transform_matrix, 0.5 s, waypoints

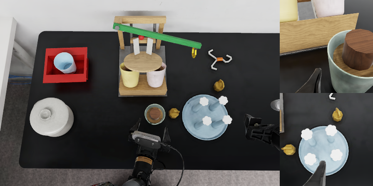R 227 -323 327, 54 -7 -84, -13 -99 0, 86. L 256 -57 83, 87 -26 -42, -28 -96 1, 91. Camera 149 -6 859, 28 -1 -96, -2 -100 0
right matrix: 0.832 -0.125 0.540 0.227 -0.105 -0.992 -0.067 -0.323 0.544 -0.001 -0.839 0.327; gripper: 0.086
left matrix: 0.403 -0.283 0.870 0.256 -0.108 -0.959 -0.263 -0.057 0.909 0.012 -0.417 0.083; gripper: 0.091

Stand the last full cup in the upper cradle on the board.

right matrix: 0.832 -0.125 0.541 0.227 -0.104 -0.992 -0.069 -0.323 0.546 0.001 -0.838 0.327
left matrix: 0.409 -0.282 0.868 0.289 -0.119 -0.959 -0.256 -0.064 0.905 0.002 -0.425 0.063; gripper: 0.092
